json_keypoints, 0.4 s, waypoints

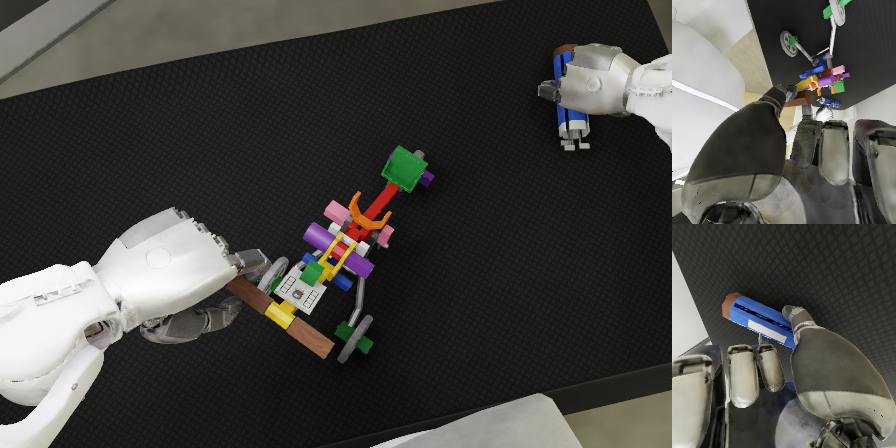R 591 -402 34, 43 -28 -86, -63 -77 -6, 42, tips -46 -72 198, -45 -127 199, -20 -77 100, 0 -78 94, 18 -84 82. L 363 129 277, -6 -35 -94, 71 -67 21, 16, tips -41 84 191, -41 109 192, -22 77 101, -3 78 96, 16 84 85. Camera 239 62 940, 25 -6 -97, -24 -97 0
{"right": {"points": [539.8, -368.3, 137.6, 610.9, -377.6, 36.4, 571.6, -425.8, 32.5], "thumb": [-46.4, -72.5, 197.8], "index": [-45.3, -127.0, 199.4], "middle": [-20.2, -77.0, 100.2], "ring": [-0.4, -78.4, 94.4], "little": [17.6, -84.4, 81.9]}, "left": {"points": [370.0, 170.7, 389.1, 375.9, 116.9, 280.5, 350.7, 140.9, 273.1], "thumb": [-40.9, 84.1, 191.0], "index": [-40.8, 109.4, 192.1], "middle": [-22.1, 76.9, 101.4], "ring": [-3.4, 78.3, 96.2], "little": [16.0, 83.7, 84.9]}}

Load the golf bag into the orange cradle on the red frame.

{"right": {"points": [550.7, -373.3, 278.0, 609.2, -400.7, 176.4, 596.5, -416.1, 175.2], "thumb": [-46.6, -72.2, 197.9], "ring": [-0.5, -78.4, 94.3], "little": [17.7, -84.3, 82.0]}, "left": {"points": [369.9, 170.6, 389.2, 370.4, 122.1, 279.0, 356.2, 135.6, 274.9], "thumb": [-41.2, 83.4, 191.3], "index": [-40.6, 108.9, 192.0], "ring": [-3.5, 78.4, 96.0]}}
